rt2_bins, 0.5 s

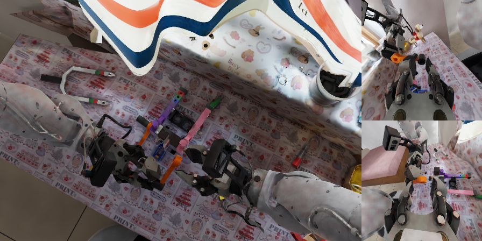R 297 93 189, -12 95 -28, 96 4 -27, 46. L 235 139 153, -9 -99 -8, -87 11 -49, 19. Camera 202 52 1030, 20 11 -97, 46 -89 0

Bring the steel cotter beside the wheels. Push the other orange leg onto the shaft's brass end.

0 128 132 127 130 127 128 254 128 128 128 128 128 128 255
